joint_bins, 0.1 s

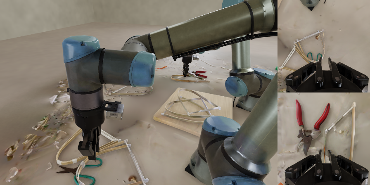R joints 63 -69 116 -141 -92 -63, 531 -431 18, 3 -5 -100, -60 80 -6, 28. L joints 126 -102 121 -111 -89 -3, 236 648 196, 2 4 -100, -65 76 2, 28. Camera -107 822 594, 60 -64 -48, -73 -68 0

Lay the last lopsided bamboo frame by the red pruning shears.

128 124 126 134 128 128 81 128 128 128 128 128 128 80
